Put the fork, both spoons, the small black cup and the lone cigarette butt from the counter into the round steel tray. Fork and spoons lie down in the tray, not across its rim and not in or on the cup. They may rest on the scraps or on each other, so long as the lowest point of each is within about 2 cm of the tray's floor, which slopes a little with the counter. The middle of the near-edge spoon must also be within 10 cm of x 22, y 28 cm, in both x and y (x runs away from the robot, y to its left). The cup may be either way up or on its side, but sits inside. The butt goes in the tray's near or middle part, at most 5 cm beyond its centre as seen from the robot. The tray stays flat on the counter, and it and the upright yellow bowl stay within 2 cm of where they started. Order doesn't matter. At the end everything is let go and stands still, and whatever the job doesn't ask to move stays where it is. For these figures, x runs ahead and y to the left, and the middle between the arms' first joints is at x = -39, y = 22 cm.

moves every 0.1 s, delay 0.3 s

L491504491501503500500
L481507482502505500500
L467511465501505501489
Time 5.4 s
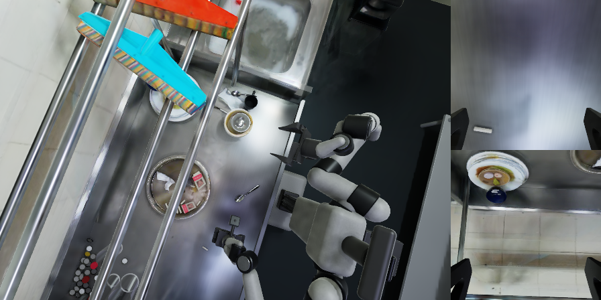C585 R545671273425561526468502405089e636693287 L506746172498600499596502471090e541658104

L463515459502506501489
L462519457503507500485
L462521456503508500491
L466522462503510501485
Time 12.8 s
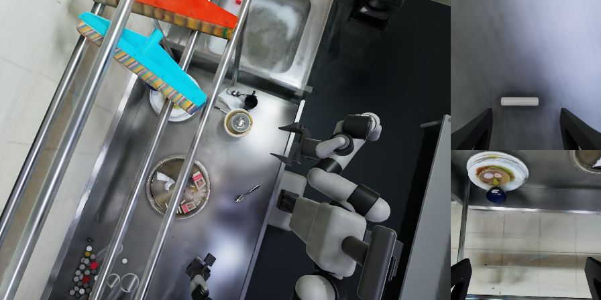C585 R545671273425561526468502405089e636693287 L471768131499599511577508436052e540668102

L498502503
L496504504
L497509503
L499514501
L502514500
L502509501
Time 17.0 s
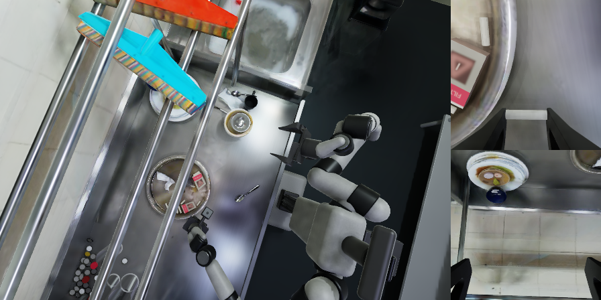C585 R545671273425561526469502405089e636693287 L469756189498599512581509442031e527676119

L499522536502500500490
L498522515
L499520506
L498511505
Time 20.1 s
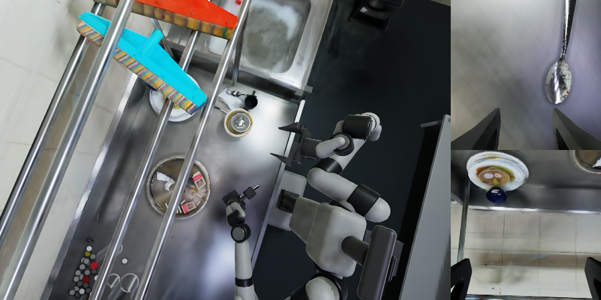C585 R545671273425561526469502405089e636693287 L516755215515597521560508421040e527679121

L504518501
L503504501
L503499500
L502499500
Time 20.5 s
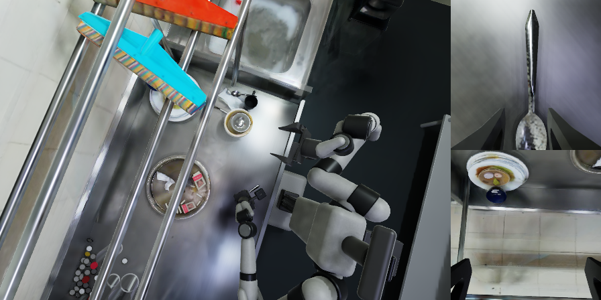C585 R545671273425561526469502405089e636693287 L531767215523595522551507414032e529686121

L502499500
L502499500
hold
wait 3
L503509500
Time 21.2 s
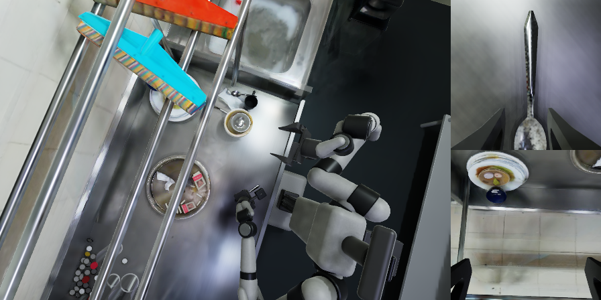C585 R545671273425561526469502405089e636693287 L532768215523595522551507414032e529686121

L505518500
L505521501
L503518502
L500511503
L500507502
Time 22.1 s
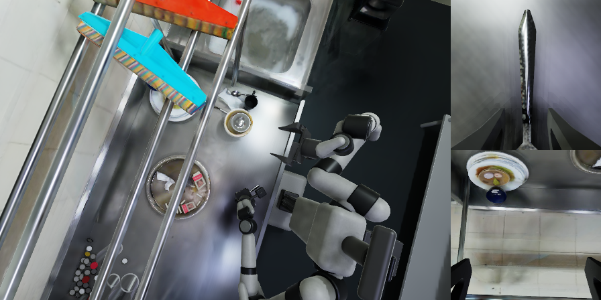C585 R545671273425561526469502405089e636693287 L533776215523595522550507414025e530691123

L499501500500500500494
L499501500500500500494
L499488500
L500476499
L499463499
L494460495
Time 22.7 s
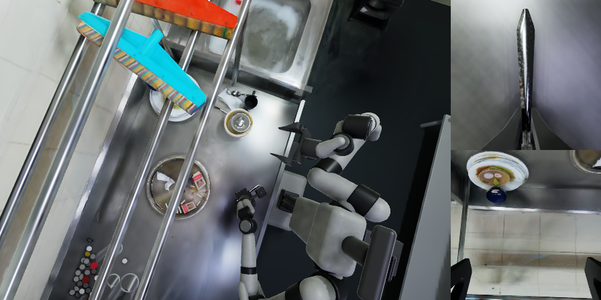C585 R545671273425561526469502405089e636693287 L533776216523595522550508414007e530691123

L493476495
L494492497
L499501496
L499501496
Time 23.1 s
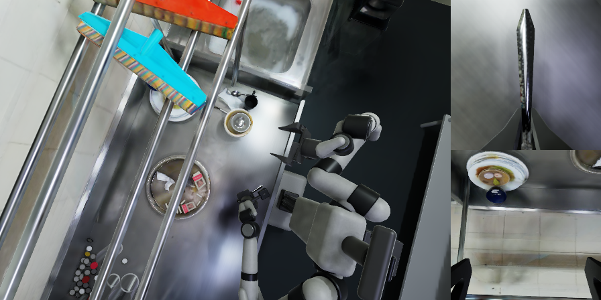C585 R545671273425561526469502405089e636693287 L534763216524595523549509413007e529685121

L499501496
L500501497
L500500498
hold
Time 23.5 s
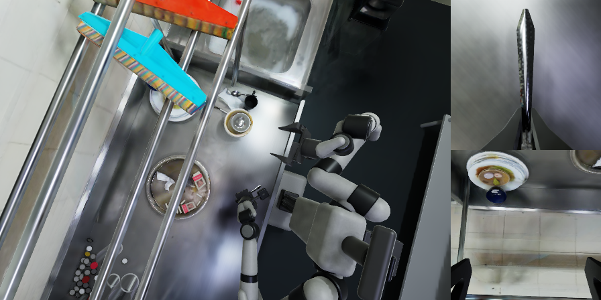C585 R545671273425561526469502405089e636693287 L533761217522595523549509413007e529683120

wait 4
L483498499501491500494
L465495499502482500494
L446492499503473501494
L440492499503469500494
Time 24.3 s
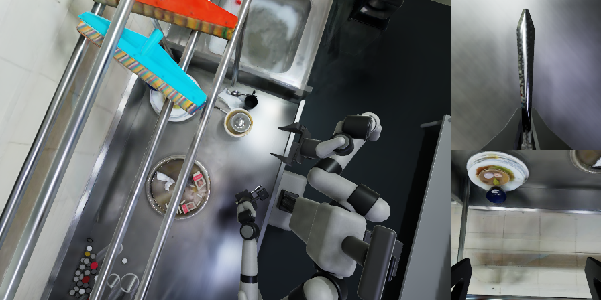C585 R545671273425561526469502405089e636693287 L532761216523595522551508414007e529683120

L438494498503471499495
L437494498503475499495
L436493499503476500494
L437491504503478500495
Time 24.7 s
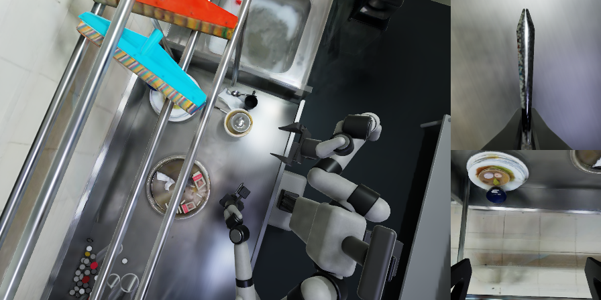C585 R545671273425561526469502405089e636693287 L510758215513594532580510440007e529684118

L436492505504477499495
L436492505504475499495
L437494505504473500495
L438495507504471500495
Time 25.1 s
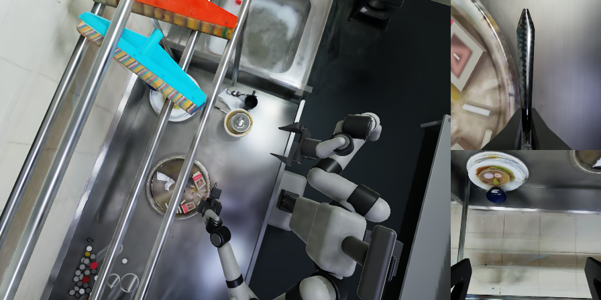C585 R545671273425561526469502405089e636693287 L482755212501593537596510473007e527687122

L442498508504470500495
L448499509505470499495
L458502510505470499495
L464504508504470500495
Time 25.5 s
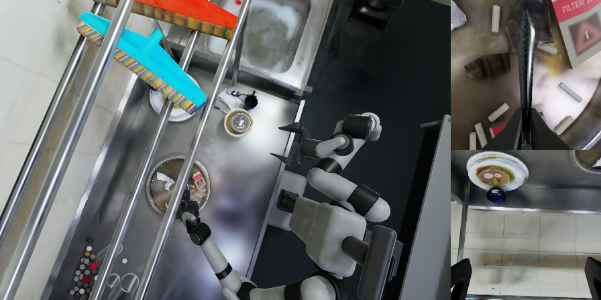C585 R545671273425561526469502405089e636693287 L457753211487591538599510509007e523692132

L476508510504473500495
L484509510503476499495
L490515509502486499495
L492518510501494500495
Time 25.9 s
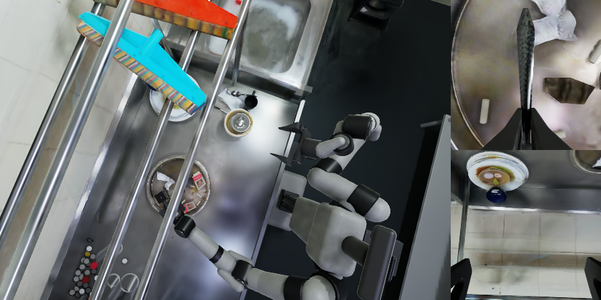C585 R545671273425561526469502405089e636693287 L435753210469589533581507558007e520697152

L493517506
L496514505
L496505506
L497502505
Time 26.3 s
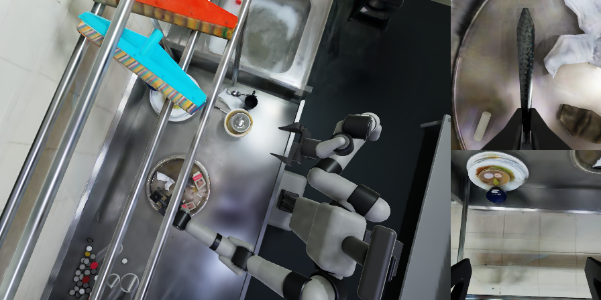C585 R545671273425561526469502405089e636693287 L431761211465590528569504573007e521699164

L498502502500500501519
L498501502500500501519
L498499502500501501515
L499499503
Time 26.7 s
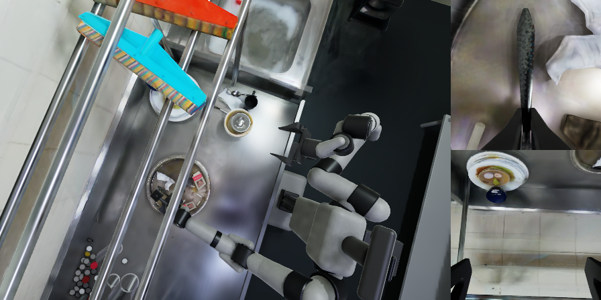C585 R545671273425561526469502405089e636693287 L430764212465589528569504573008e521698166

L499499503
L499499502
L499499502
L500499502
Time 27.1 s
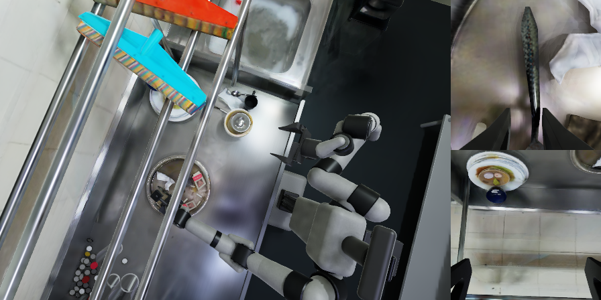C585 R545671273425561526469502405089e636693287 L430765212465589528568504573024e521698166

hold
hold
hold
R492508511493504503500 L501493499
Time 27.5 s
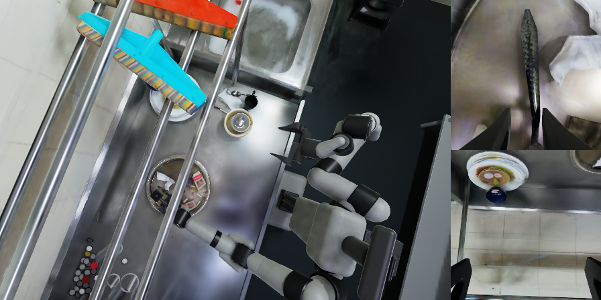C585 R545671273425561526469502405089e636694286 L430765212464589528569505572024e521698166

R484516523486508505500 L502487499
R476524535478512508500 L504479495
R472527541474514511500e509523487 L506476489
R470529543473515512500e510518488 L511475483498501500500
R471532545472515510500 L518477478497503499500
R471533546471515510500 L526482468495511498514
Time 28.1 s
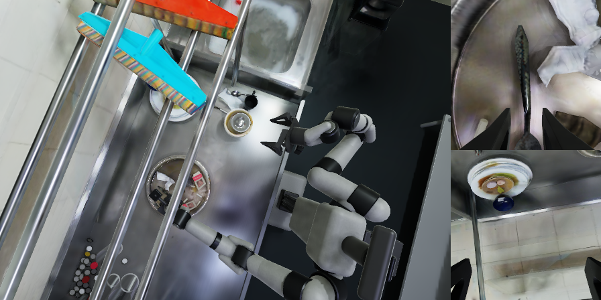C585 R537678284423560523457479412089e637700284 L431756214463588530569505572024e521699163

R471529547472515511500 L531486460492518498514
R470530547473515511500 L535492448490519499519
R469529547474516511500 L536493443491518499512
R470529541474515511500 L539496443491519499518
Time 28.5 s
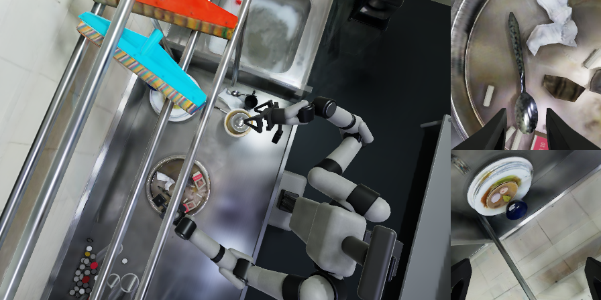C585 R526689300419556517448445435089e638706282 L438746209466589531576506565030e521700151

R470529537474515511500e487493513 L541500444490521498513
R476527528476518507500e488495510 L543503445489522498519e527451444
R481525520478520503500 L542501444490521498513
R485518511480522500490 L541497444490520498519
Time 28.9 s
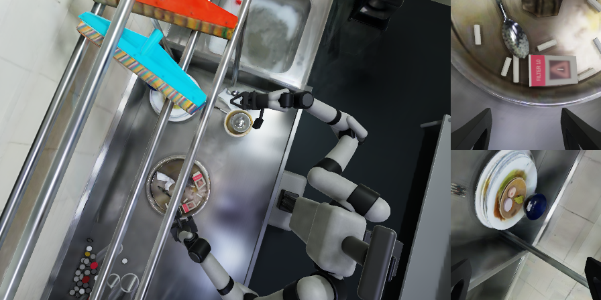C585 R512706320413548513450415482089e634707284 L456742189477593529593512535056e527688121

R487514507481524498490 L538495445490520499513
R488513504480524497488 L534500454491517498514
R489516503479523496493 L528501462493513499508
R489516503480524496490 L515501479496506499500
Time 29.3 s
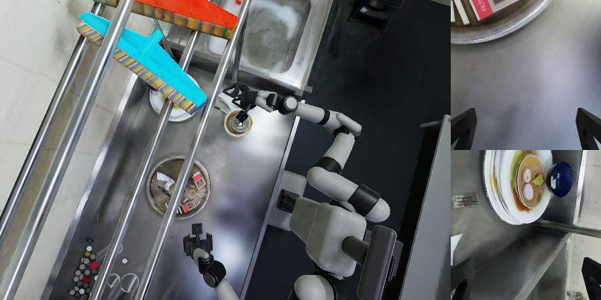C585 R505718330418552525454415526082e629706287 L473742170487597523599513501080e538670103

R488513502481524497493 L506501490
R487515502480524497490 L501501497
R487519504480525497493 L501501498
R485523502480525497490 L501501498
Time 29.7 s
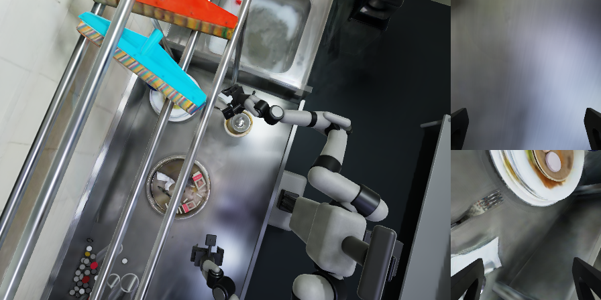C585 R502728331434566534465432564067e618706290 L482742159492598517598511485090e547657097

R484525500480525498493 L501501498
R485525500480525497490 Le500494503
R485524499480525497494 Le500494503
R487518498482522497492 L494495502
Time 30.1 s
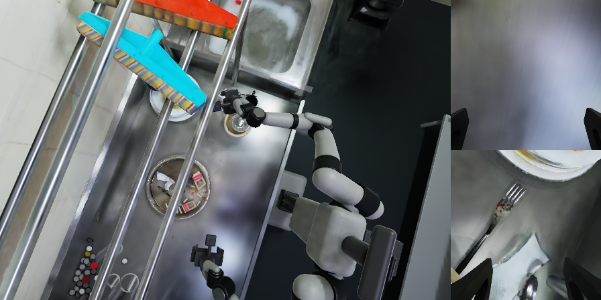C585 R499739331449580533486454588056e602706290 L482742159492598517598511485090e547657097

R487514496483519498495 L494494504501501503500
R490509499486517499493 L503503500
R492506500489515498500 L505504500
R494505498491512498495
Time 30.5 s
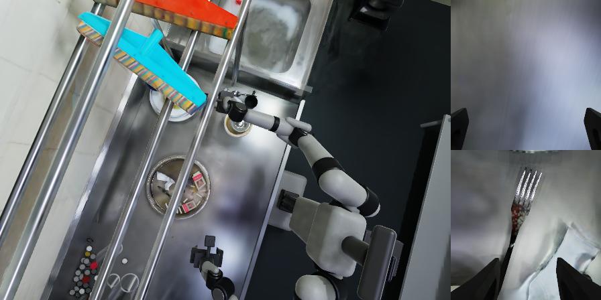C585 R495752331467592521520485597043e580706282 L481741158491598516598511486090e547656098

R494503497492511499500
R494507499495507499500
R493513499497503499500
R494509498
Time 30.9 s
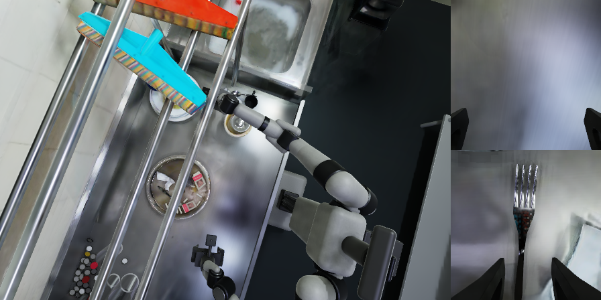C585 R493756332473595512539499592036e567700277 L483742159492598516598510485090e547656098

R496500498
R496496501
R498496501
R498496501e502501501
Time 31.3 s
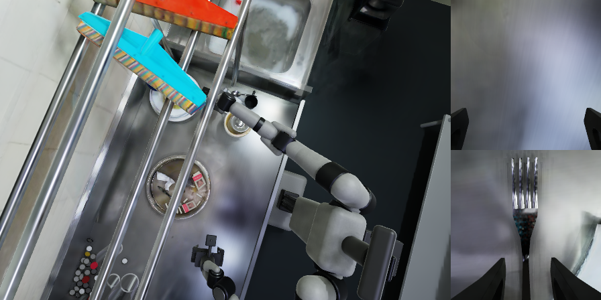C585 R493761331476597508544503590035e561695274 L482742158492598516598510485090e547656098

R499498501
hold
hold
hold
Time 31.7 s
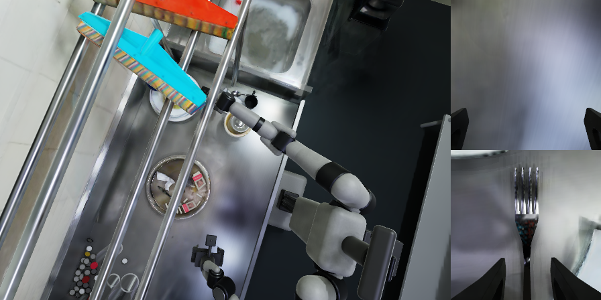C585 R491760332474596510544503590035e561694274 L483742158492598516598510485090e547656098

R501506499
R502512498
R503517497
R504519496
R502514496
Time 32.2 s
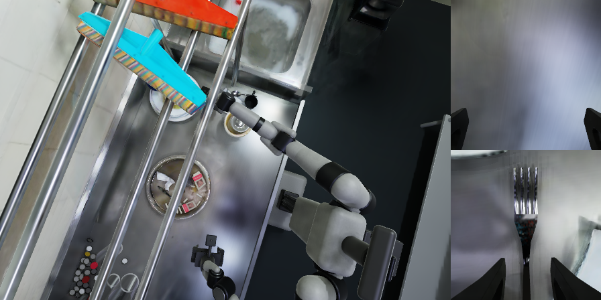C585 R492760332475596510544502590035e561695274 L483742158492598516598510485090e547656098

R501511497
R500508498
R500508498
R500507498
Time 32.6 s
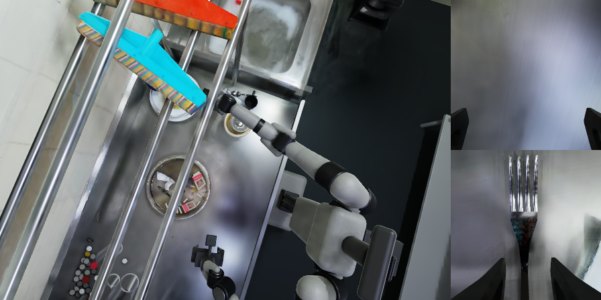C585 R493765331475596510544502590035e561697274 L483742158492598516598510485090e547656098

R501508498e501504499
R499506498
R500506498
R499502499500499500465
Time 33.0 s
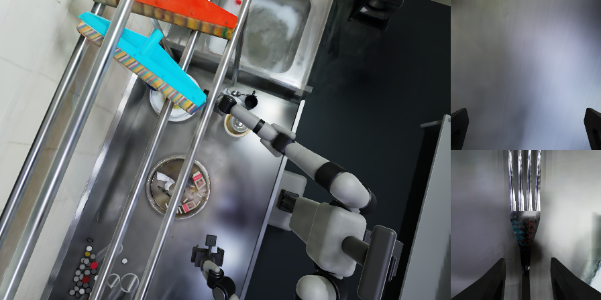C585 R493768331475596510544502590035e561697273 L483742158492598516598510485090e547656098

R500500500500499501465e503503501
R500499501500500501481
R501501500500500500493
R502502501500500499493
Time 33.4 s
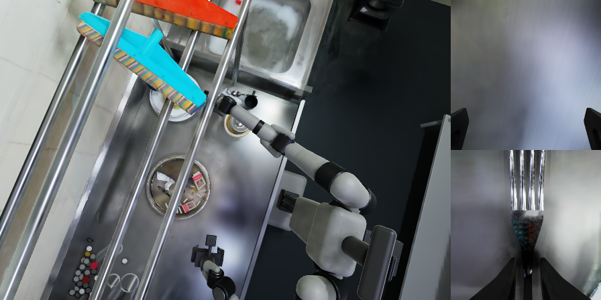C585 R493770330474596509544503590013e561697273 L483742158492598516598510485090e547656098

R500501500500500500493
R501495502501495499493
R501491504501490498493
R502486508500487497493
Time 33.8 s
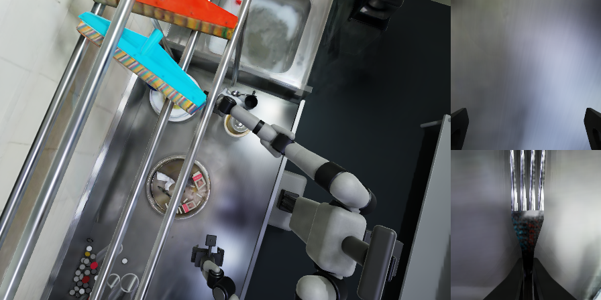C585 R492770330474596509543503590008e561697273 L483742158492598516598510485090e547656098

R502481511501485497493
R500471514502479496493
R501469515503475495493
R502461515503476496493
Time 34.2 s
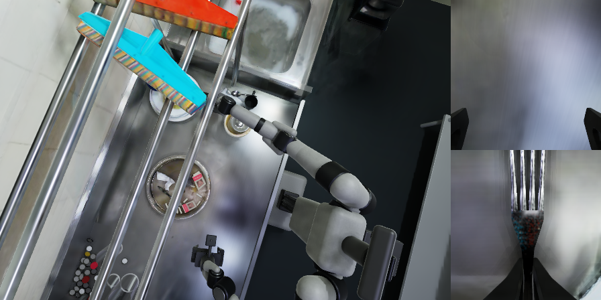C585 R493768330478597506530501596008e563694276 L483742158492598516598510485090e547656098

R506459514502477495493
R505451510501487498493
R504445505501497500493
R502463502
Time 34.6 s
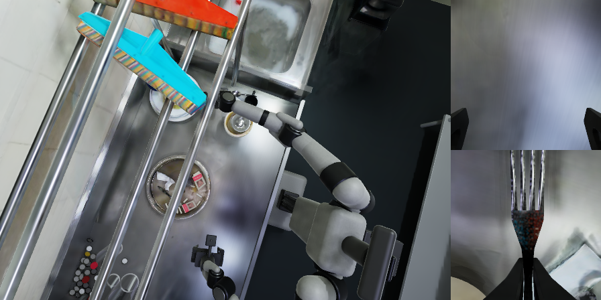C585 R494759333483598503499497600008e566686281 L483742158492598516598510485090e547656098

R501486502
R502501499
R502504498
R501502497
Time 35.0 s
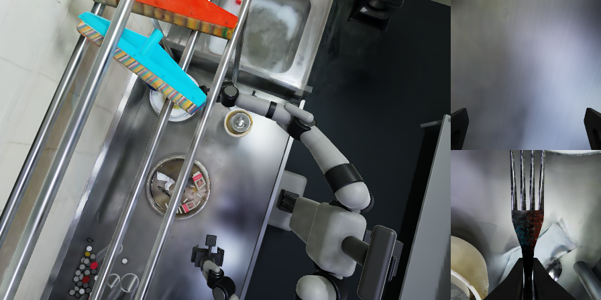C585 R495740336484599503487494599008e571677287 L483742158492598516598510485090e547656098

R501502498
R501502499
hold
hold
